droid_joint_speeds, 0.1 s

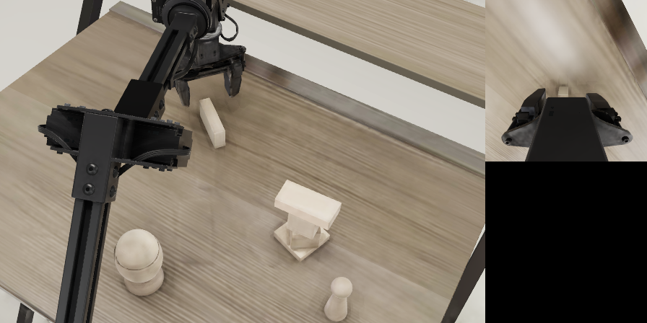R joints 22 52 -46 1 85 -32, 438 177 46, -1 0 -100, 80 -60 -1, 51. Camera -3 -168 601, 52 34 -78, 55 -83 0

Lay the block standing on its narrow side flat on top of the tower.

[-0.01, 0.02, 0.00, -0.01, -0.02, -0.01, 0.00]
